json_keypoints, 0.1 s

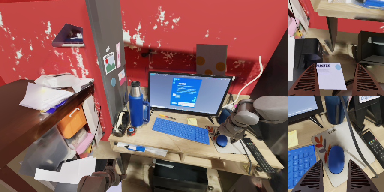R 521 -453 54, 34 -23 -91, -55 -83 0, 79. L 421 219 -203, 47 -1 -88, -2 -100 0, 119. Base. Camera 48 25 657, 85 1 -53, 1 -100 -1
{"right": {"points": [480.8, -425.8, 163.4, 548.5, -412.3, 53.5, 493.8, -494.3, 54.0]}, "left": {"points": [364.2, 220.4, -97.1, 419.2, 149.9, -203.1, 422.2, 288.8, -202.8]}, "base": [0.0, 0.0, 0.000]}

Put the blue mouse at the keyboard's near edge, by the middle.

{"right": {"points": [483.1, -427.9, 163.0, 550.6, -413.4, 52.9, 494.4, -495.7, 52.7]}, "left": {"points": [364.2, 220.4, -96.9, 419.2, 149.9, -203.0, 422.2, 288.8, -202.7]}}
